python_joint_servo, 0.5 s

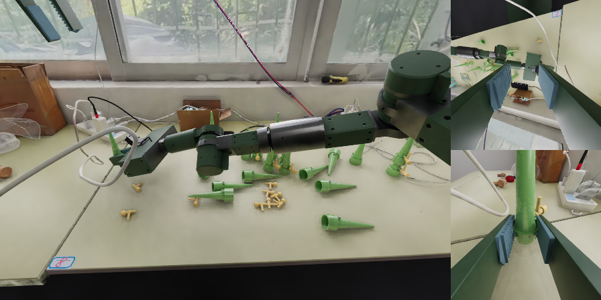R joints 10 106 -19 -69 -102 -7 -149, 595 288 41, 21 90 -37, 97 -23 0, 27. L joints -73 70 58 -63 8 -104 -21, 498 249 353, 0 -33 -94, 6 94 -33, 37. Torso joints 371. Base. Head 0 34. Camera 131 -2 377, 83 1 -56, 1 -100 -1
right.servo_j([0.174, 1.846, -0.323, -1.197, -1.782, -0.123, -2.607])
right.gripper.move(0.027)
left.servo_j([-1.281, 1.226, 1.007, -1.098, 0.144, -1.809, -0.360])
left.gripper.move(0.037)
torso.move(0.371)
base.move(0.000, 0.000, 0.000)
head.move(0.000, 0.601)

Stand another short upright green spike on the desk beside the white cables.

right.servo_j([0.226, 1.836, -0.340, -1.213, -1.671, -0.118, -2.670])
right.gripper.move(0.000)
left.gripper.move(0.036)
head.move(0.000, 0.599)
